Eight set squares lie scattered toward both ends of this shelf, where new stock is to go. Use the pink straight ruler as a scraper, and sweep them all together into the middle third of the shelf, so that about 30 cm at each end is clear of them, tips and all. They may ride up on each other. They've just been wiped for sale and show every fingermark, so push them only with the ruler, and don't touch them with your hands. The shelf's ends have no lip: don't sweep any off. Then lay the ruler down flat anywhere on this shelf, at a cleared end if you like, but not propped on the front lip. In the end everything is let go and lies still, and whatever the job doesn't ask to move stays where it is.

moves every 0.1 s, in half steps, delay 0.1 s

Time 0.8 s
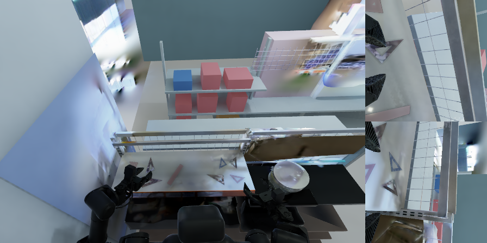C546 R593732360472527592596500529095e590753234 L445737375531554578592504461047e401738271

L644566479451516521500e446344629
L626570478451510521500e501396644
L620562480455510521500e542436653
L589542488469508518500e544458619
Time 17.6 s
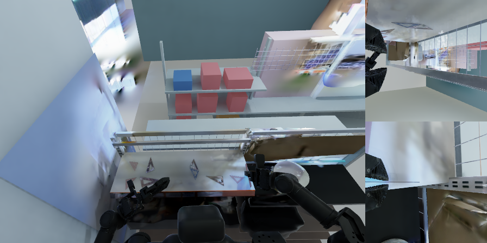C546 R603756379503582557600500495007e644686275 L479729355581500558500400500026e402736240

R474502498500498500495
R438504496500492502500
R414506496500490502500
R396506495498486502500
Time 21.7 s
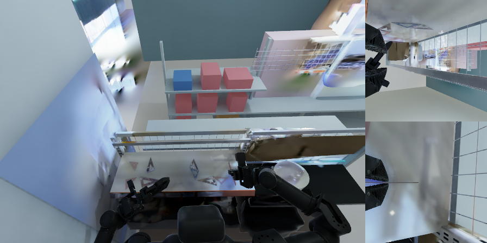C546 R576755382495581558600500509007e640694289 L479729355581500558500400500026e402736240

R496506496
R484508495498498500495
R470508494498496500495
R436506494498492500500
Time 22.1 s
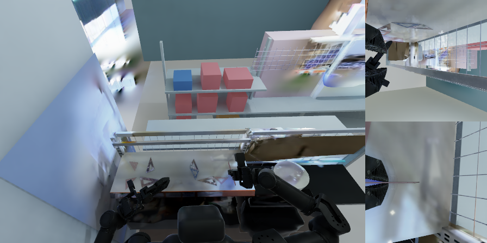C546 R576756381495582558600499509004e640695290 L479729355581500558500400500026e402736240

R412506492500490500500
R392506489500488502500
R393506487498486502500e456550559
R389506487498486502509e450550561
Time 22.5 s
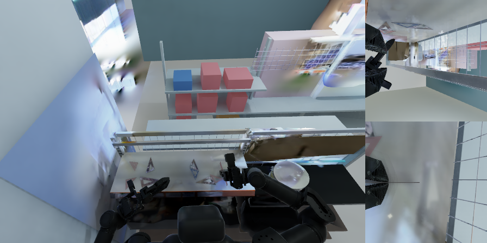C546 R559756381493581558599498515002e634701300 L479729355581500558500400500026e402736240

R390508489498488504500
R392506489498486502500
R500500500500500500500
R500500500500500500500
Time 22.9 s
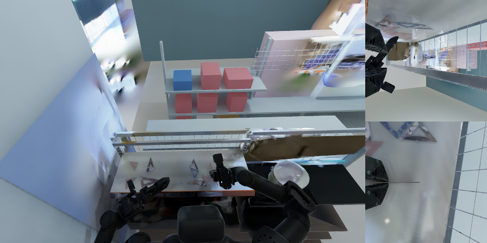C546 R545756381491581557598498519003e626707309 L479729355581500558500400500026e402736240

R523500512502506494500
R486502499
hold
hold
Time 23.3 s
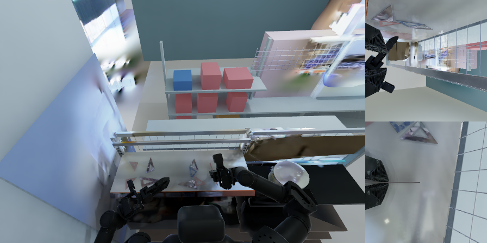C546 R545756381490581558598498520003e626707309 L479729355581500558500400500026e402736240

hold
R506488498
R514478499
R520468503
R520468503
R512478503
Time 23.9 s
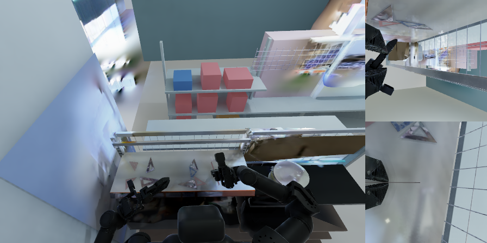C546 R548752380490582557598498520003e628705308 L479729355581500558500400500026e402736240

R504490502e504484500
Re502488502
hold
hold
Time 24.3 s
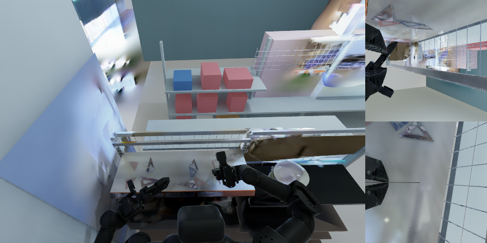C546 R549750381490581558598498520003e629702308 L479729355581500558500400500026e402736240

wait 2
R492502497498506500500
R484502493498510500500
R461506485498514502500
R447510479498520504500
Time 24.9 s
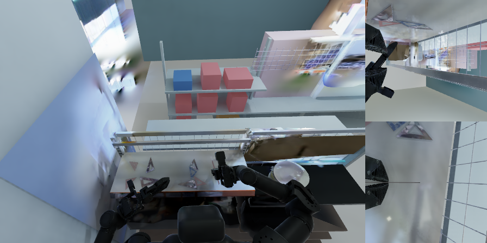C546 R548750380493581558599498515003e627703309 L479729355581500558500400500026e402736240

R449512479498514504500e470504532
R463512484498508502500e480488525
R486506497
R492510499
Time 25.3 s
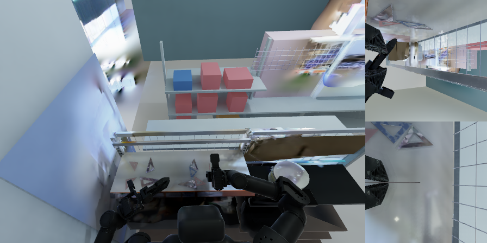C546 R540752377499582557600500502003e622705314 L479729355581500558500400500026e402736240

R498516500
R498520498e504480502
R498516498e506472504
R504504502
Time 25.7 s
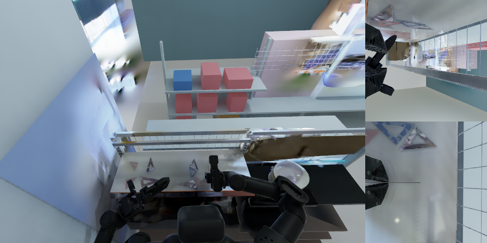C546 R539756377498582557600500503003e622704315 L479729355581500558500400500026e402736240

R502502502500500500514
R500502502500500500506
Re502478504
R500502502e504474504
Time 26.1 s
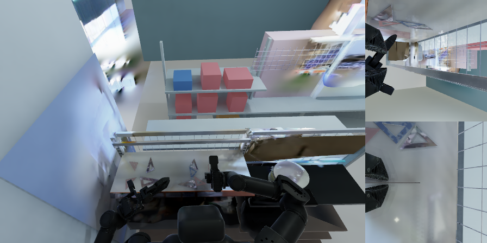C546 R539756377498582557600500503009e622702315 L479729355581500558500400500026e402736240

R490498501502496500495
R474500498500490500495
R442504494500480500500
R418506495500474500500
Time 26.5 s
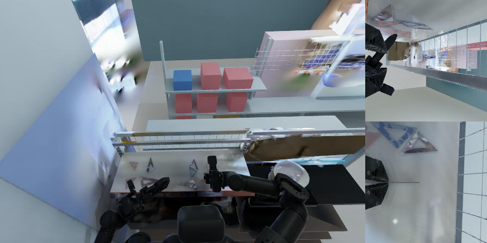C546 R537756377497582557600500506002e621700317 L479729355581500558500400500026e402736240

R416506493498474500500e457482539
R426506493498476500500e460478535
R460498495500484498509
R488494497500494498500
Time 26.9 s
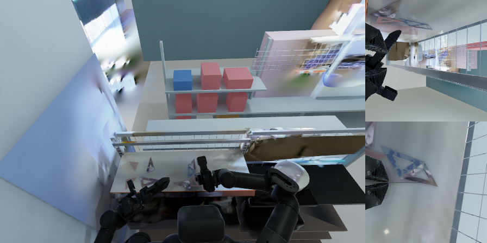C546 R520756375486582555597500525002e614698323 L479729355581500558500400500026e402736240

R508476503500500504500
R518460505499502510500
R511458515498504530500e550476463
R497466518495508548500e559494448
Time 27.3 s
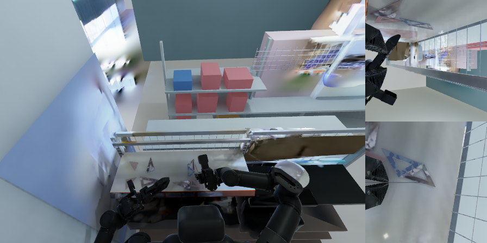C546 R520751375479582554596508526003e617696321 L479729355581500558500400500026e402736241

R501470522490512557500 L504500502
R495472520488510565500 L508500506
R499474522490512565500 L529500524
R499478522488514563500 L550498539
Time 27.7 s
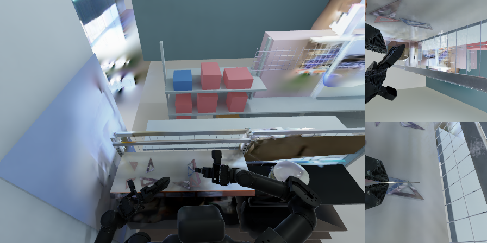C546 R517743379446567551584551520003e628697309 L480730357581500559500400501026e402737243

R497480518488512565500 L567494548
R497478522488512565500e519536457 L577494555
R498482524486512565500e508542466 L579492557
R495482522486512567500 L577492557
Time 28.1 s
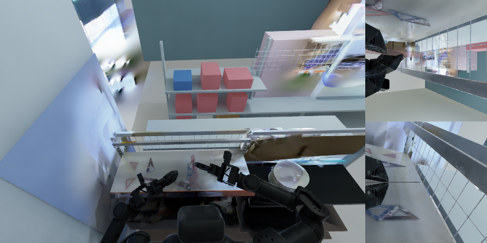C546 R514734383423537551549587511003e634703300 L493730367581501559500400501026e404742255

R495488520488512561500 L557490542
R493486520488510557500 L540490529
R493494514491506540500 L519494515
R497502510495504522500 L506498504
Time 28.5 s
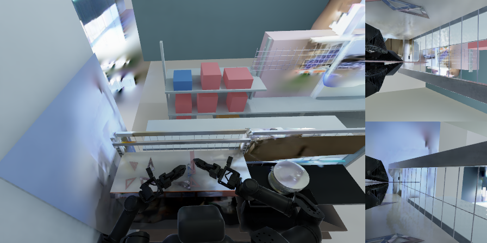C546 R512729387417505555507600501003e633710297 L503729375581500558500400501026e410747265

R498500506497502510500 L500500502
R500502504
hold
R500502504
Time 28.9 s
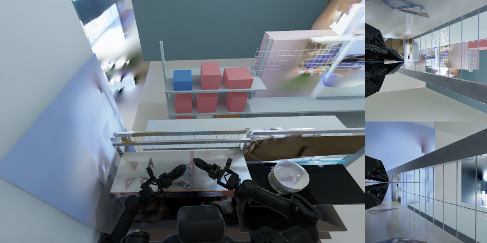C546 R512729387417501556500600499003e632712297 L503729375581500558500400501026e410748266

R500502504
R500502504
hold
hold
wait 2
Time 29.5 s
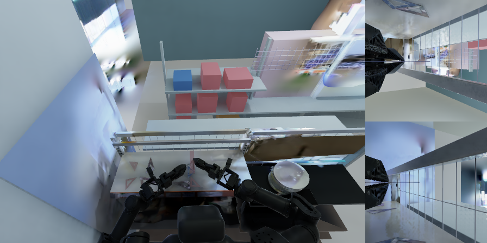C546 R512729388417501556500600500003e632712298 L503729375581500558500400500026e410748266

L504500502
L508500505
L515500511
L521500515
L525498518
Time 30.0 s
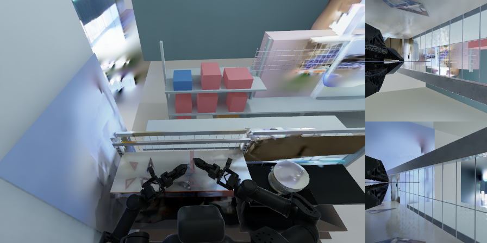C546 R512729388417501556500600500003e632712298 L506729377581500558500400500026e412749268

L525498518
L519498513500500500474
L511498509500500500474
L506500504500500500483
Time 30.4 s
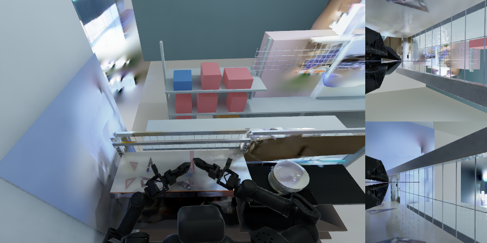C546 R512729388417501556500600500003e632712298 L510729380581500558500400500009e415750272

hold
hold
hold
R500500498500500500524
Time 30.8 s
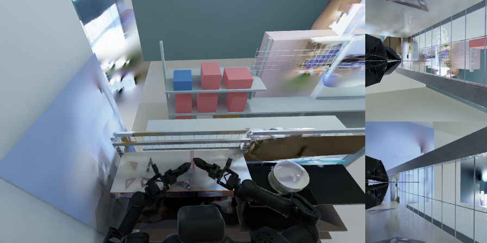C546 R512729388417501556500600500003e632712298 L510729380581500558500400500002e415751272

R500500498500500500525
R500500498500500500519
R502500500500500500508
R508500497 L498500500500500504499
